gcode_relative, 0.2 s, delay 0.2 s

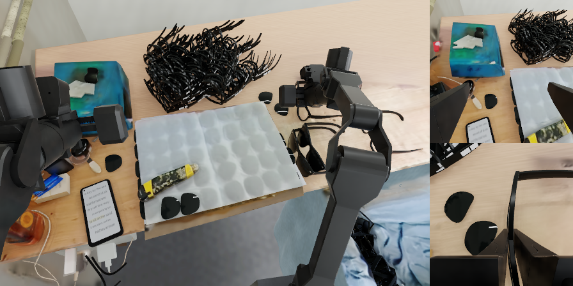R 547 -349 44, 59 9 -80, -2 -99 -13, 4. L 353 188 282, 78 -2 -63, -1 -100 2, 86. Camera 20 -23 676, 53 -6 -84, -12 -99 -1

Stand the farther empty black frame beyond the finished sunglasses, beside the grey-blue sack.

T1 G91 G1 X0.0 Y-0.2 Z-0.3 A-0.3 B0.1 C0.0 S2.2
